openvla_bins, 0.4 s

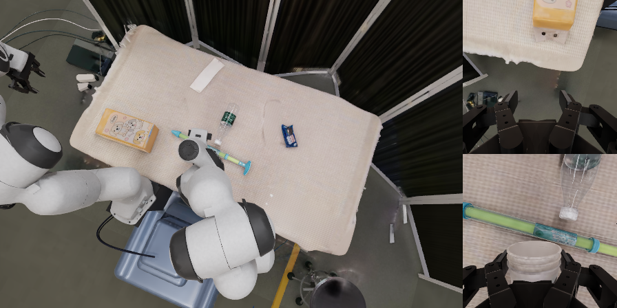R -133 -11 1151, 1 0 100, 98 18 -2, 66. L -744 -275 981, 0 21 98, -21 96 -20, 60. Camera 1204, 0 -21 -98

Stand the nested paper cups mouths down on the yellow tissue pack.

128 128 129 129 128 127 198 128 128 128 128 128 128 180
